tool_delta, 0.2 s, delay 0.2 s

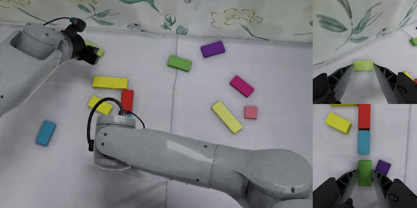R -82 1067 250, 1 99 16, 100 0 -7, 29. L -180 1053 525, 29 84 46, 85 0 -53, 49. Camera 1097, 0 94 33, 100 0 0

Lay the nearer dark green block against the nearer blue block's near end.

R505494499499502500471 L500500500500500500501
